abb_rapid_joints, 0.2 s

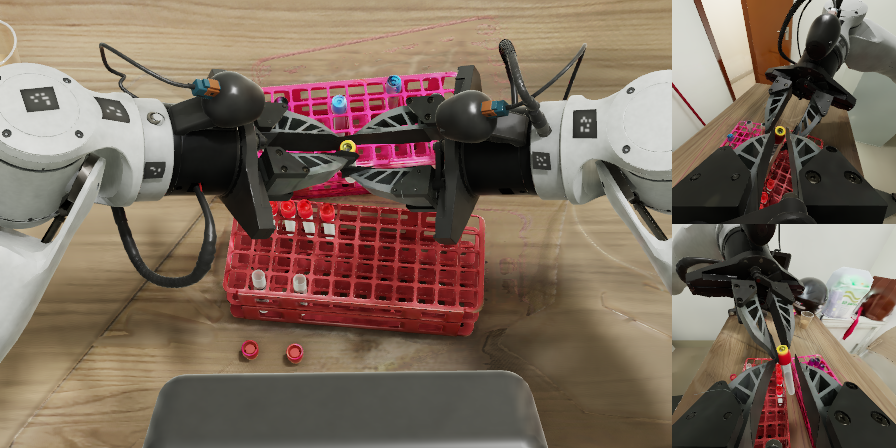R joints -75 -50 69 -110 18 22 58, 402 -9 204, 22 89 -40, 97 -17 14, 30. L joints 77 -57 -74 -117 -15 43 -56, 398 -3 221, 27 -85 -46, -95 -30 0, 16. Camera 6 -4 859, 45 1 -89, 0 -100 -1
T_ROB_R: MoveAbsJ [-74.7,-49.7,68.6,-109.8,17.9,22.2,57.7], vmax, fine, tool0;
T_ROB_R: g_MoveTo 29.6;
T_ROB_L: MoveAbsJ [77.2,-56.9,-73.9,-116.6,-14.9,43.2,-56.1], vmax, fine, tool0;
T_ROB_L: g_MoveTo 15.7;

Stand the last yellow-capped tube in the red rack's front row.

T_ROB_R: MoveAbsJ [-78.7,-49.6,69.9,-110.4,15.9,14.0,54.8], vmax, fine, tool0;
T_ROB_R: g_MoveTo 30.2;
T_ROB_L: g_MoveTo 0.0;
